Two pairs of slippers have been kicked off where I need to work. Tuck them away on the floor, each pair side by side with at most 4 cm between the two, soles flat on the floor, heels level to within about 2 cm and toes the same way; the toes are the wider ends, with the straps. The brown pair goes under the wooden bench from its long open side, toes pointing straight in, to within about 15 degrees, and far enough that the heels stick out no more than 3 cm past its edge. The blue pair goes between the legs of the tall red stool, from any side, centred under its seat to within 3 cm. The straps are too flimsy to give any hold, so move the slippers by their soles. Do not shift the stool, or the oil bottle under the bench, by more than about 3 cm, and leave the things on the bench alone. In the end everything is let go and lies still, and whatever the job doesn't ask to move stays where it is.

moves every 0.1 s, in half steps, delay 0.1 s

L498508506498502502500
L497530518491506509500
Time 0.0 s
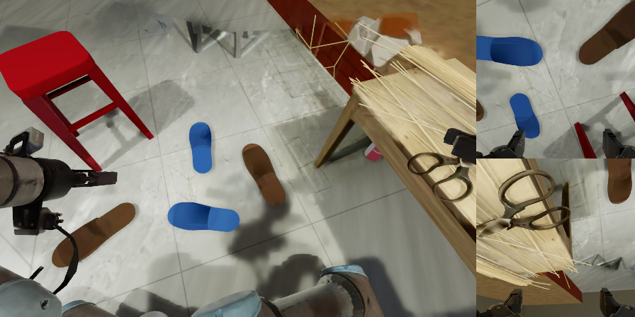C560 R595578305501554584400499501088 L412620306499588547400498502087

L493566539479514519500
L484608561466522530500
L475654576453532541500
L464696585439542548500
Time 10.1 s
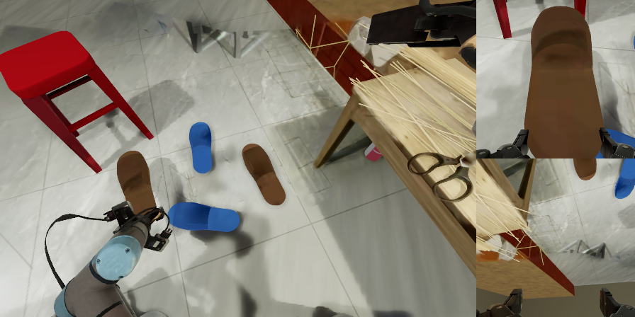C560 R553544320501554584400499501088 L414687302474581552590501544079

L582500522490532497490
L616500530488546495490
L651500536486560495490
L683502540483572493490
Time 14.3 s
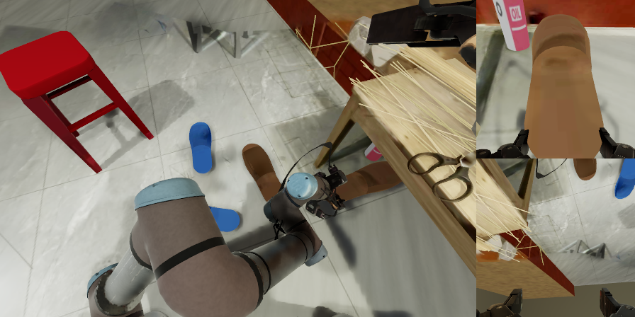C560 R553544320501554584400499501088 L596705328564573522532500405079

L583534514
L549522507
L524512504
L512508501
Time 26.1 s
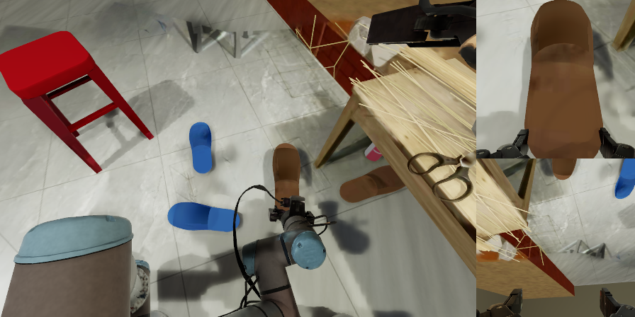C560 R553544320501554584400499501088 L541699307509582556599500484079

L540440409502570500490
L538442413502568500490
L536444417502564500490
L531454430502554498490
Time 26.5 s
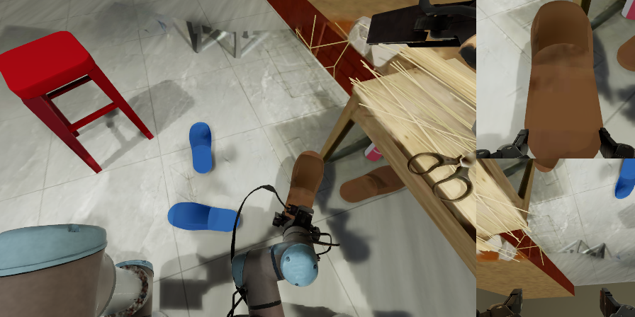C560 R553544320501554584400499501088 L546692297524582552590501457079

L526460442502546498490
L519472457500534498490
L514480469500524500490
L509488479500516500490
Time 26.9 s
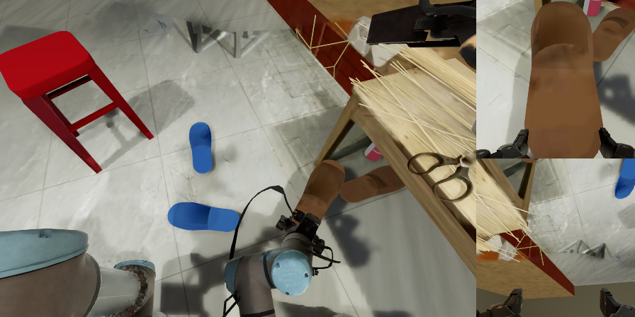C560 R553544320501554584400499501088 L548688291534582547581500442079

L507492487500508500490
L504496494
L504498496
hold
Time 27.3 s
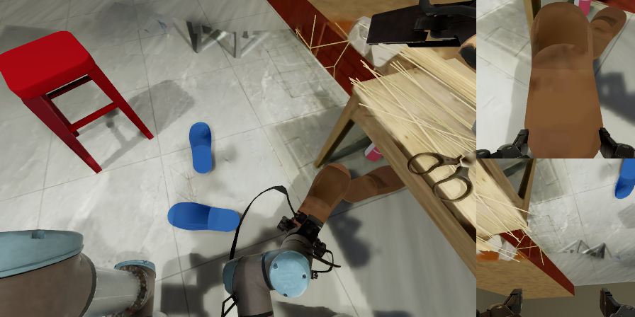C560 R553544320501554584400499501088 L549687289535582546579500439079

hold
L518500499500506500490
L558504504498516502490
L619512514496530502490
L684524529494546502490
L738540546494560500490
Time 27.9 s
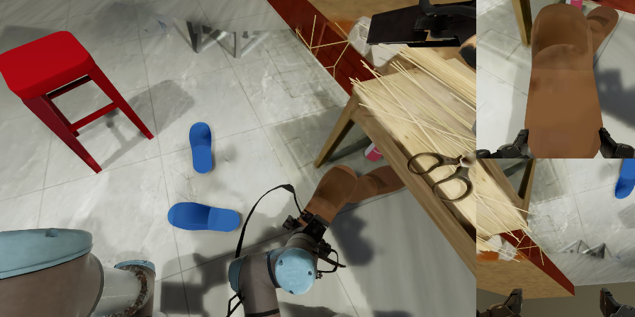C560 R553544320501554584400499501088 L558687290538582542574500433079

L699536540496552500490
L714548553498558496490
L717560565502562494490
L718570575505566490490
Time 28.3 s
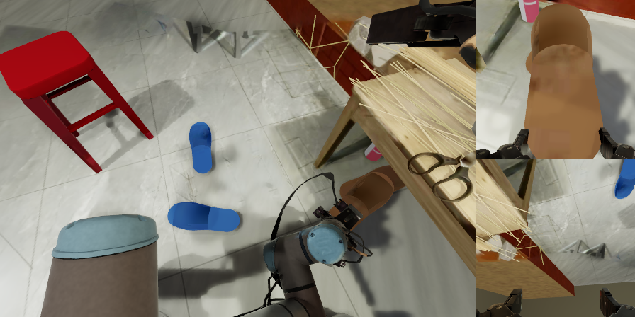C560 R553544320501554584400499501088 L585692295547583530556499417079

L698574577507564487490
L653564566507552489490
L601546547505534492490
L558528530504520496490
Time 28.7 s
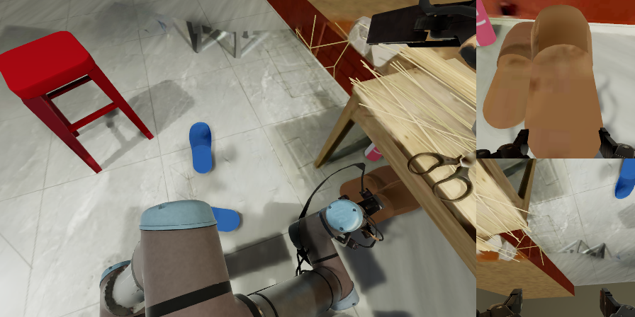C560 R553544320501554584400499501088 L607700303557580519533499406079

L529516516502510498490
L515508509
L506506506
L502504504
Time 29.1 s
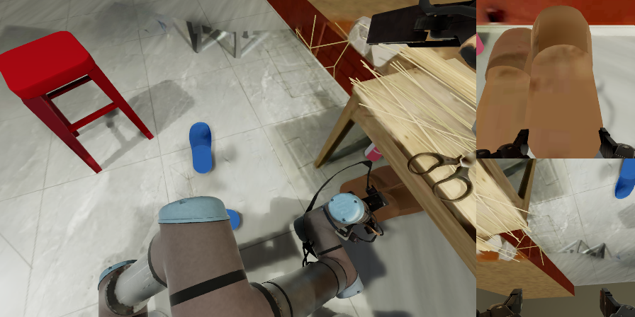C560 R553544320501554584400499501088 L611702305558579517529499404079

L500504502
L500504502
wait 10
L506510496
L509520491
L513530487
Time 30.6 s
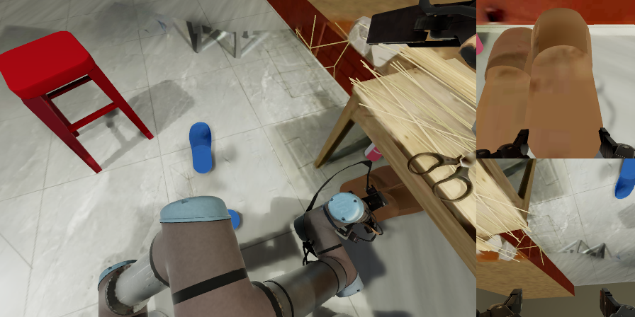C560 R553544320501554584400499501088 L611703306558579517529499404079

L515532485
L517536485
L517538485500500498490
L519540483
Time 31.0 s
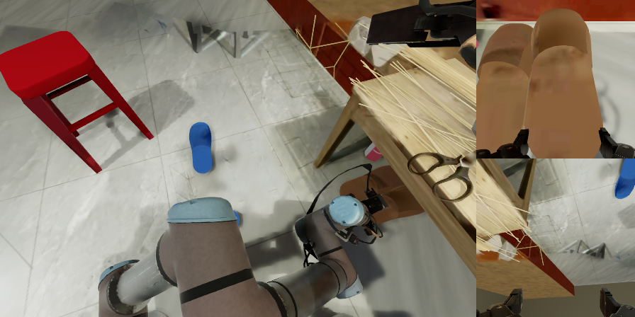C560 R553544320501554584400499501088 L613707304558579517529499404079

L517536485
L519538485
L519538485
L521540485
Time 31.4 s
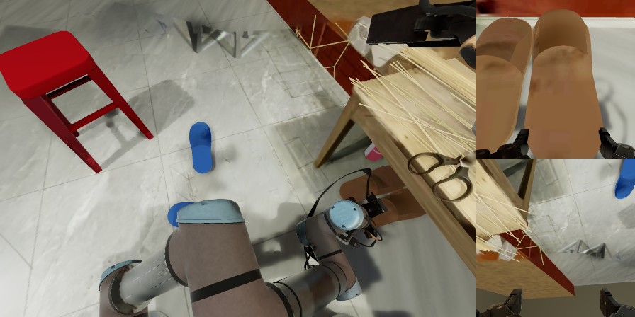C560 R553544320501554584400499501088 L615711303559579517529499404079

L521538489
L524534492
L518524497
L514516497
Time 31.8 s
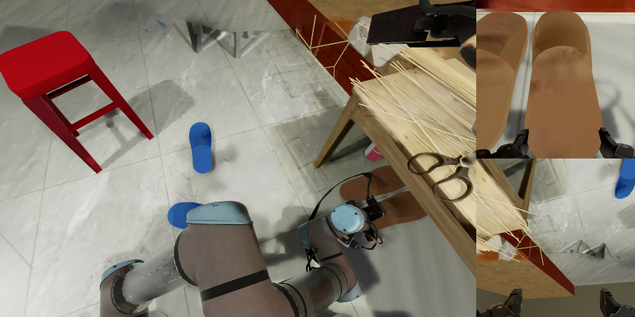C560 R553544320501554584400499501088 L617716302559579517529499404079

L508510497502502500514
L504506498502502500508
L502504498500502500508
L502502496500502500508
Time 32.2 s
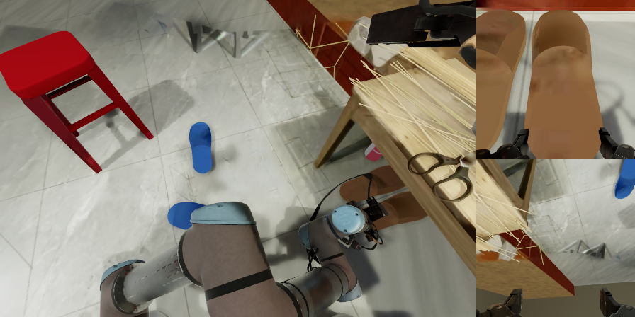C560 R553544320501554584400499501088 L618717302559579517529499404079

L481482489500500500507
L459462485
L440440478
L428422475500496500500
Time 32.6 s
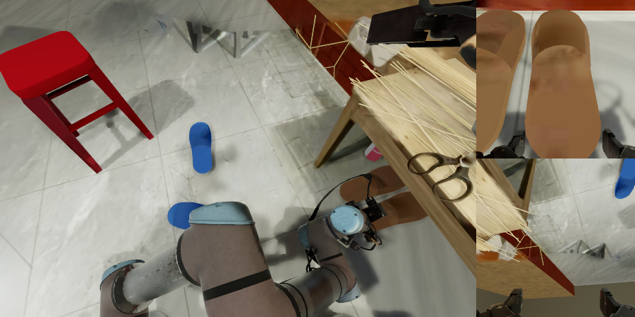C560 R553544320501554584400499501088 L615715301559579517529499404087

L422404475500484500500
L422390475500472500500
L420378475500458500500
L422368475500448500500
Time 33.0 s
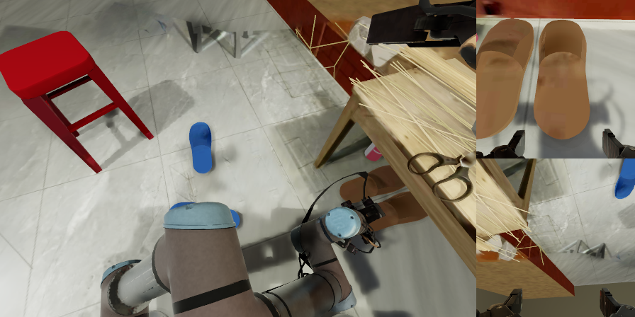C560 R553544320501554584400499501088 L606703298558579522536499407087

L422362477500440500500
L422358477500436500500
L422356477500436500500
L420354477500434500500
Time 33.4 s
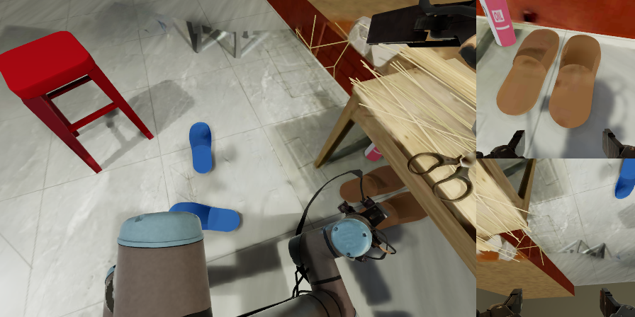C560 R553544320501554584400499501088 L597686296550579535558499419087

L420354477500434500500
L420354477502434500500
L424360479502438500500
L430364479502440500500
